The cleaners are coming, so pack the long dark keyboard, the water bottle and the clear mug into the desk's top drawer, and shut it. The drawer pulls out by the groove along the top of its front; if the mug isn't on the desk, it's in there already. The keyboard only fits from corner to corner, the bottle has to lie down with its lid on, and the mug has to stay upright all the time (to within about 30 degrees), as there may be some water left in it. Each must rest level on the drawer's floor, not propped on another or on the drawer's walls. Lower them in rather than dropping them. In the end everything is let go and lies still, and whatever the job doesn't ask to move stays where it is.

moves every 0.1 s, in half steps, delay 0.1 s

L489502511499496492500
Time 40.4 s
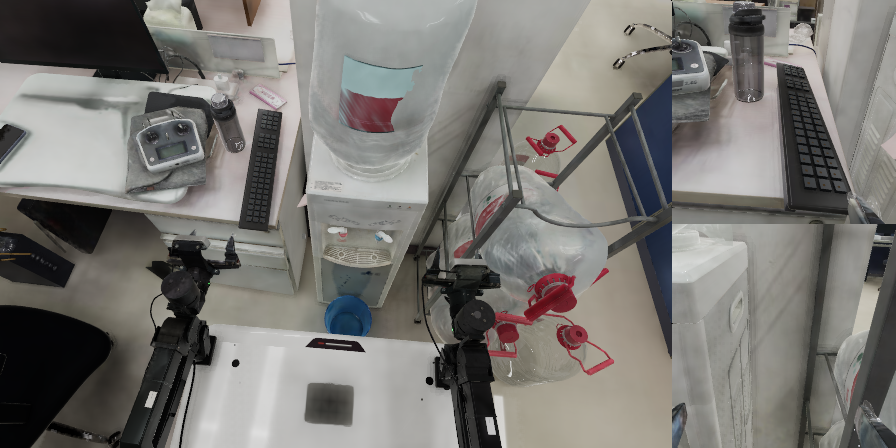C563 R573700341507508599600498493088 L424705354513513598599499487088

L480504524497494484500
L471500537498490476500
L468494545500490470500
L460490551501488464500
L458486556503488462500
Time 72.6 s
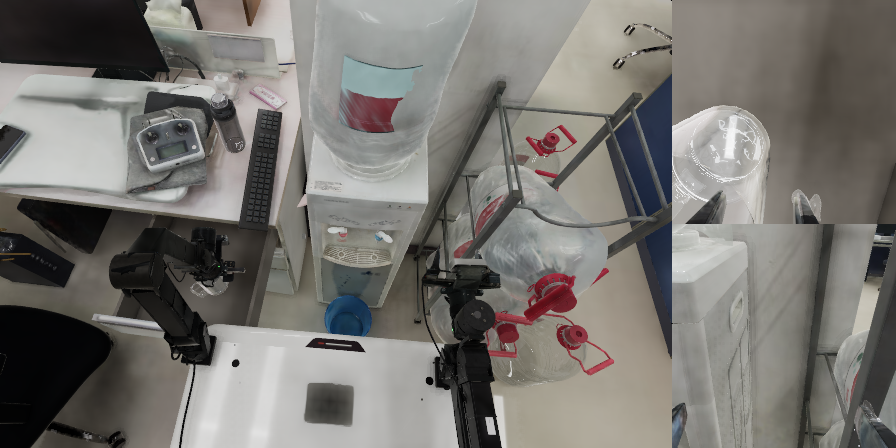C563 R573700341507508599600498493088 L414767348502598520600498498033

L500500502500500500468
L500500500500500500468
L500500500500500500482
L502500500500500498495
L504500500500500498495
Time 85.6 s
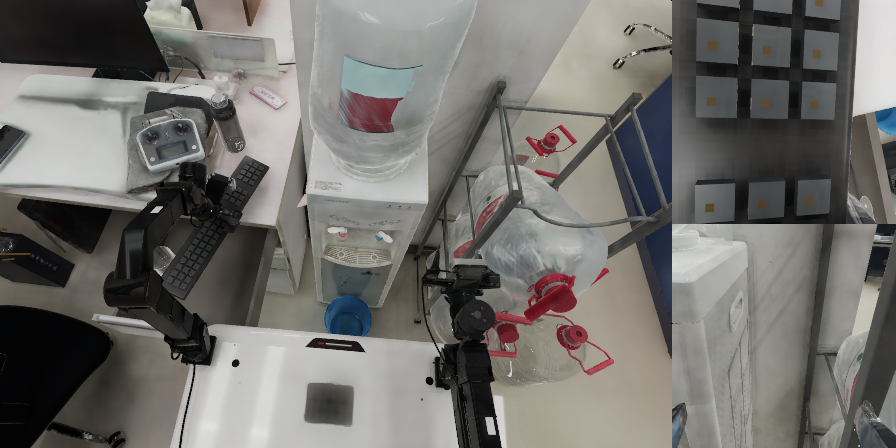C563 R573700341507508599600498493088 L419730374515595529590499457081

L472490458500514500490
L475490462500516498490
L466490459502518496490
L453492446500520498490
L469494460500516500490
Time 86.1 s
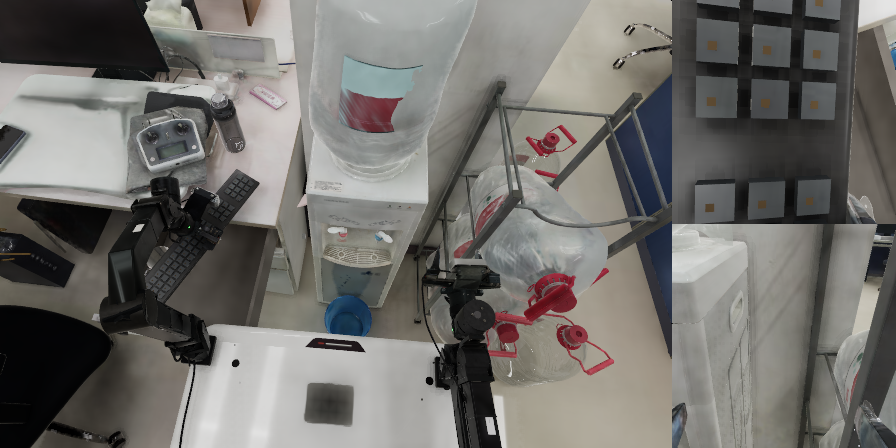C563 R573700341507508599600498493088 L410730364516595527586499450081

L471492464500518498490
L461492463500520498490
L446492452498520500490
L467494465498516498490
L469492466500516498490
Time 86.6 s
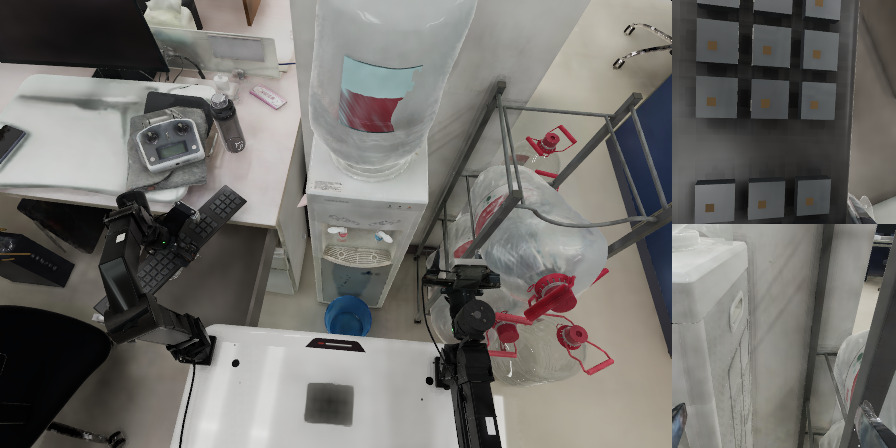C563 R573700341507508599600498493088 L398730353517596522580499440081

L461492463500518498490
L446494454498520500490
L465494469498516498490
L465496471498518498490
L457498465498518498490
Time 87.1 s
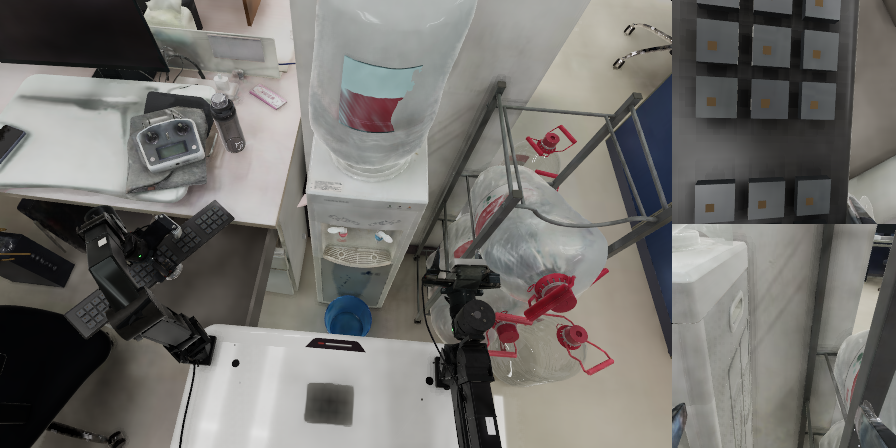C563 R573700341507508599600498493088 L389730346519597518574499433081

L444500456496518502490
L465498469498514502490
L487518485496512502490
L500532498494508504490
L502538498493504507490
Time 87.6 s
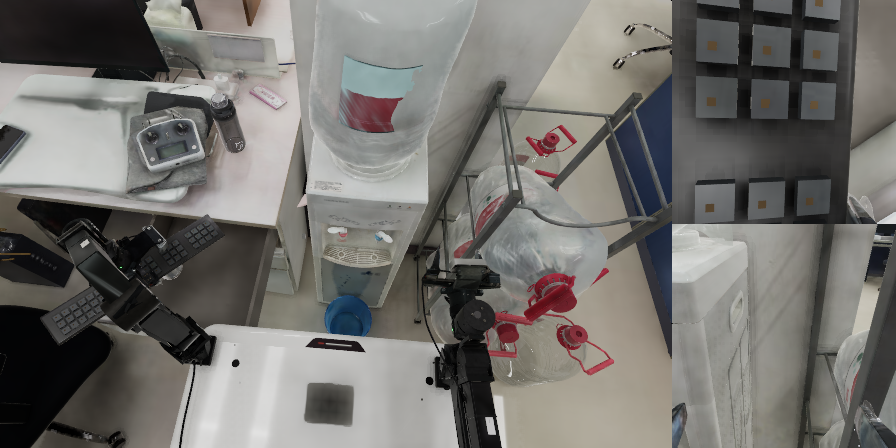C563 R573700341507508599600498493088 L380733339517598514567499426081

L498530500493502507490
L498520500
L500516502496500502490
L504514502
L506514501496498500490
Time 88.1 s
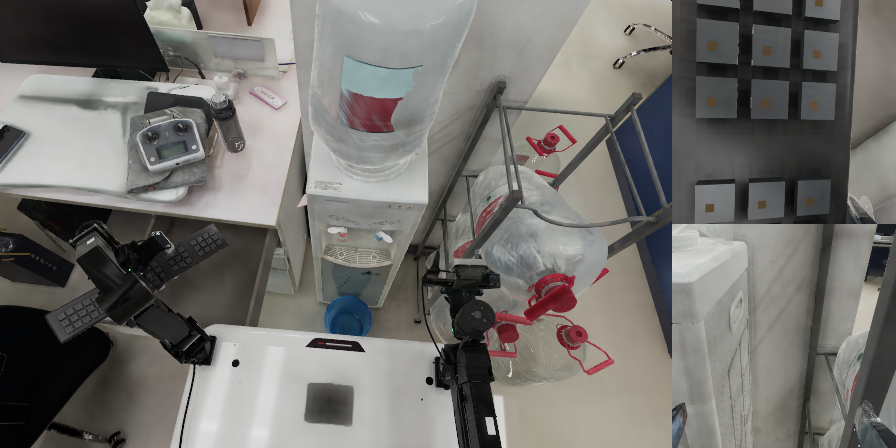C563 R573700341507508599600498493088 L380740339513599509565499424081

L506512501
L504512502496498502490
L504512502
L504508502
hold
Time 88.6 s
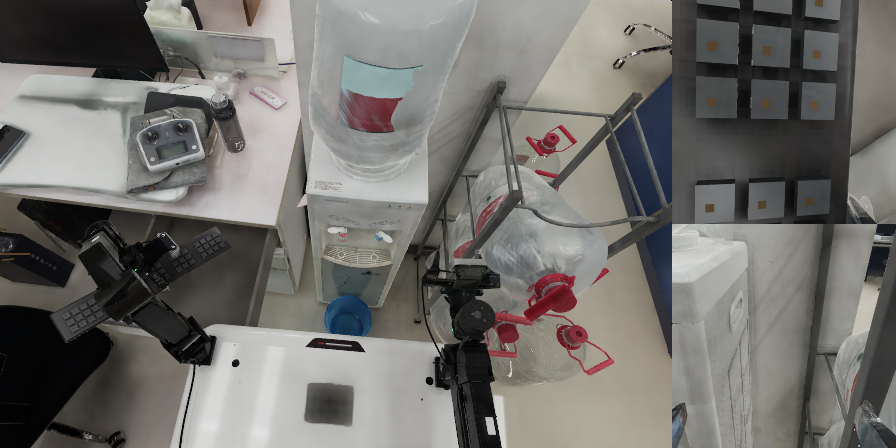C563 R573700341507508599600498493088 L380744340510599507566499425081

hold
L504498498
L504498498
L504498498
hold
hold
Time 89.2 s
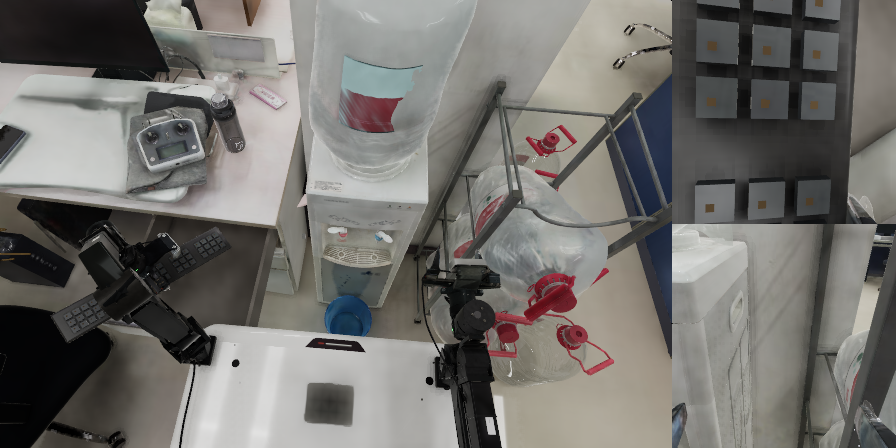C563 R573700341507508599600498493088 L381744340511599507566498425081

hold
hold
L509520509496500504490
L519542516493502509490
L535550531497500506490
L542542541
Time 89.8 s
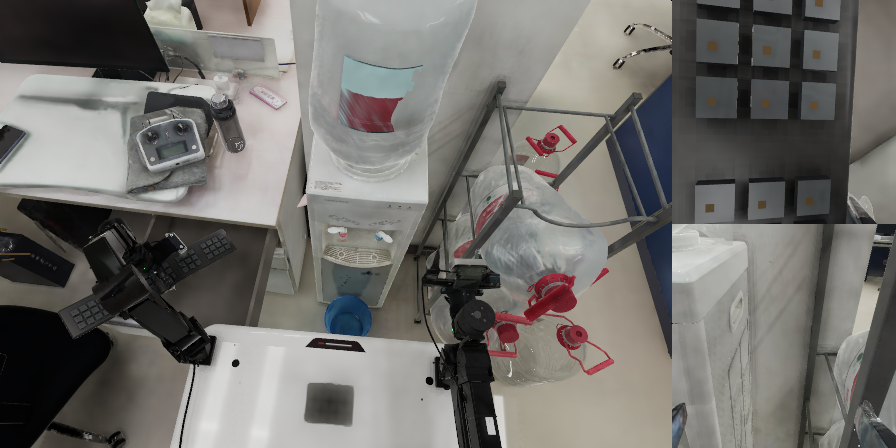C563 R573700341507508599600498493088 L385750342509600503564497424081

L535530539
L537528539
L544532541
L541530537
L540528541
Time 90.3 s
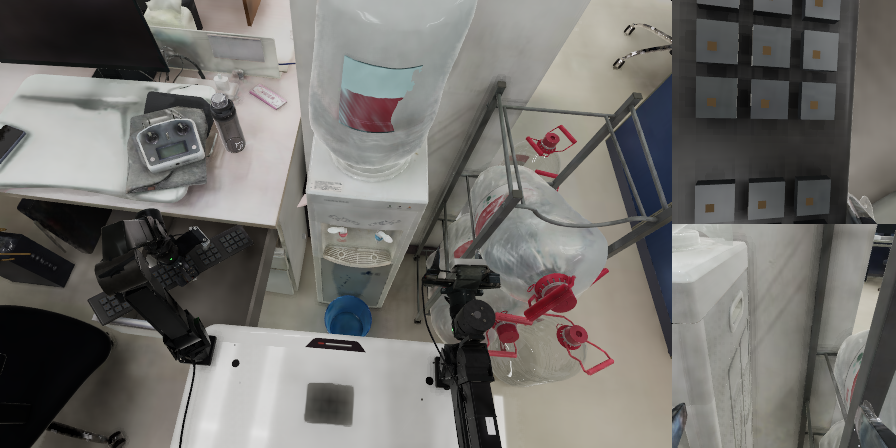C563 R573700341507508599600498493088 L394756351508600503565497424081

L540530545
L535526539
L524534526502498500490
L513548517
L507552509506498496490
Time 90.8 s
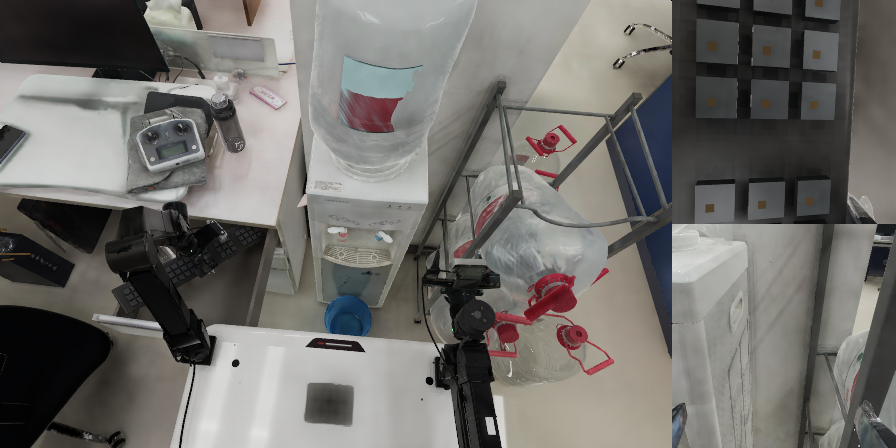C563 R573700341507508599600498493088 L403765359508600503565497424081

L502548506511498491490
L498542504515500487490
L500540504517502483490
L502540506519502482490
L504540504519502482490
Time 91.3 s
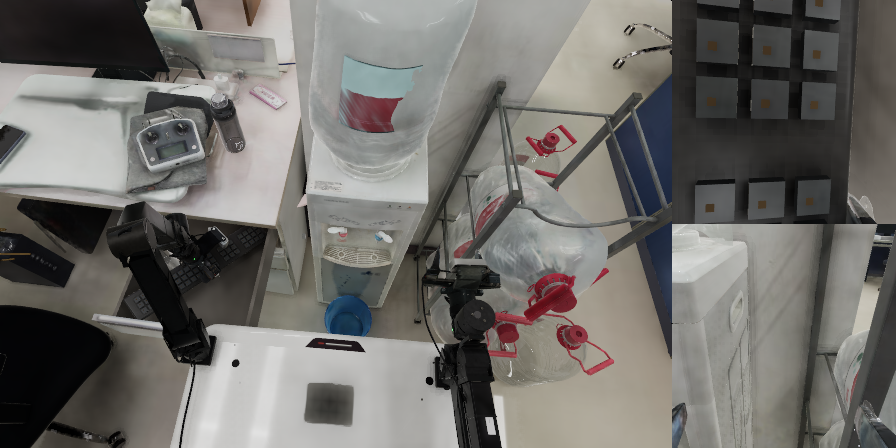C563 R573700341507508599600498493088 L403775360516598511566498425081

L504536506519502482490
L504530506517502483490
L506518503511502489490
L506506501508504495490
L506500500504502498514
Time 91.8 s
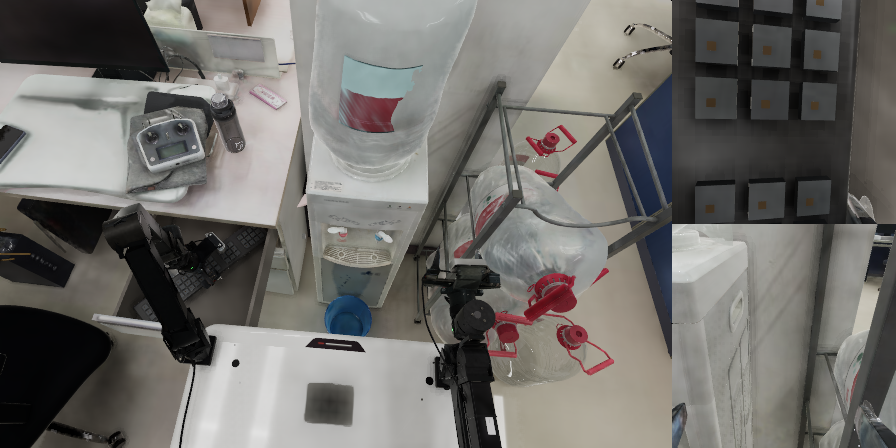C563 R573700341507508599600498493088 L403781361525594521566499425081

L506500500504502496508
L506500500502502496507
L508500495
L507502493
L505502494
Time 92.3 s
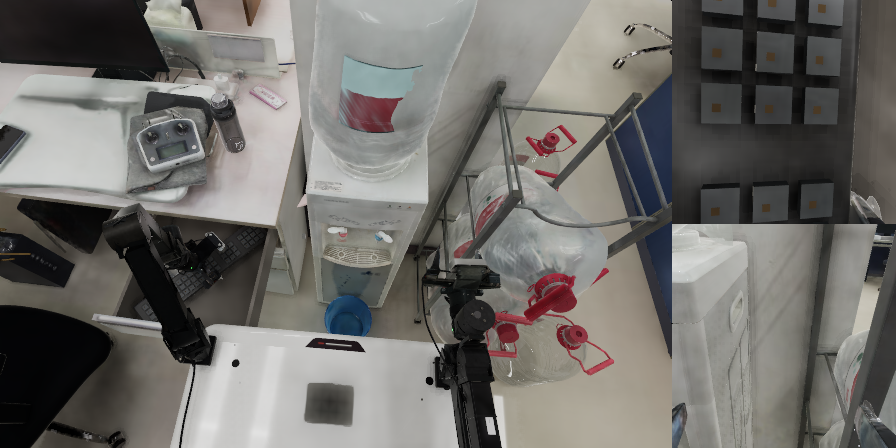C563 R573700341507508599600498493088 L403781361527594522566499425088

hold
L493466491502500500500
L485432483
L493400489510488497500
L509390491518478495500
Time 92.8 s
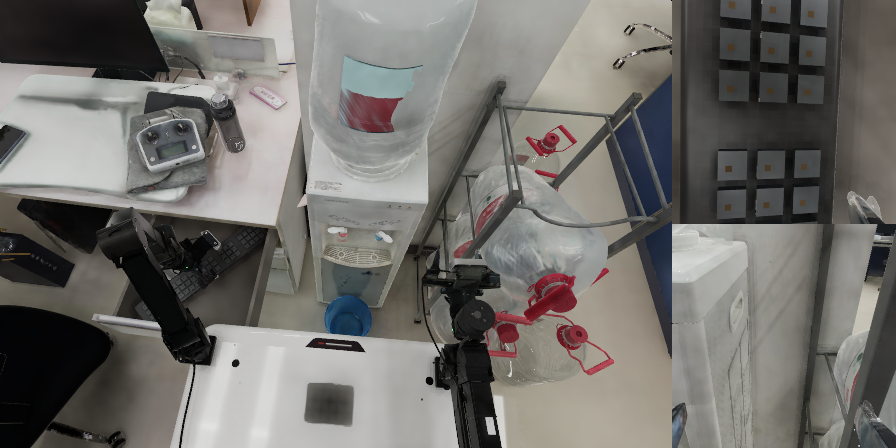C563 R573700341507508599600498493088 L401770360526593526567502426088

L522388496523472492500
L522390502527468490500
L525392506527466490500
L527394510527466490500
L530404520527464490500
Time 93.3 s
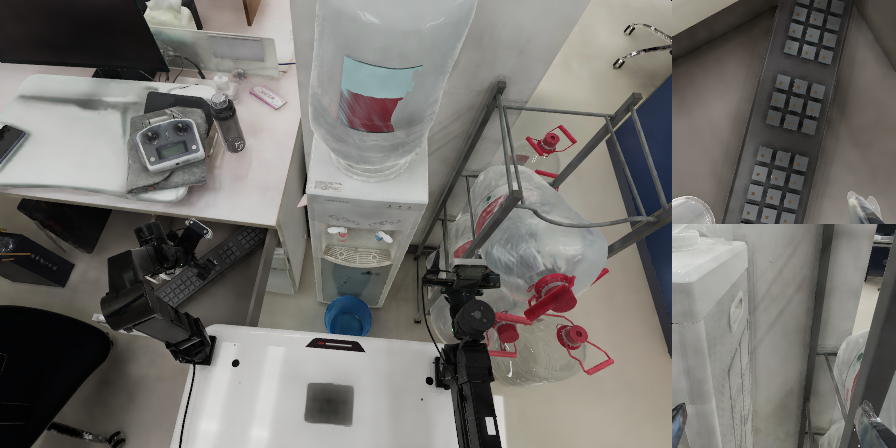C563 R573700341507508599600498493088 L406743360521583552582514445088

L530412528527464490500
L530422542527462490500
L527426554529460492500
L525438562527462492500
L521446564528464494500
